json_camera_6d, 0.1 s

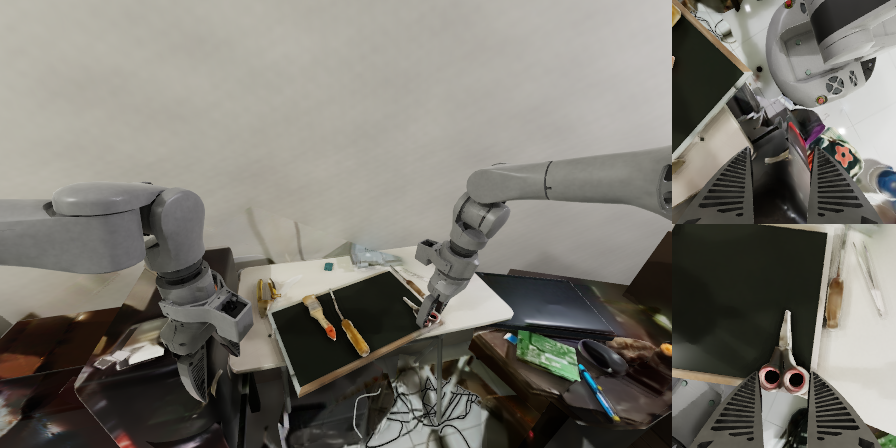R 253 247 731, -9 81 58, 82 -28 51, 65. L -219 276 506, -1 87 50, -33 47 -82, 80. Base. Camera 616, 1 -87 -50
{"right": {"position": [0.253, 0.247, 0.731], "rotation": [-0.571, -0.519, 0.636, 0.816, -0.279, 0.506], "gripper": 0.065}, "left": {"position": [-0.219, 0.276, 0.506], "rotation": [0.942, 0.172, -0.288, -0.335, 0.467, -0.819], "gripper": 0.080}, "base": [0.000, 0.000, 0.000]}

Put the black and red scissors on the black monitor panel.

{"right": {"position": [0.253, 0.248, 0.731], "rotation": [-0.571, -0.520, 0.635, 0.816, -0.280, 0.505], "gripper": 0.080}, "left": {"position": [-0.220, 0.269, 0.520], "rotation": [0.925, 0.207, -0.319, -0.380, 0.462, -0.802], "gripper": 0.082}, "base": [0.000, 0.000, 0.000]}
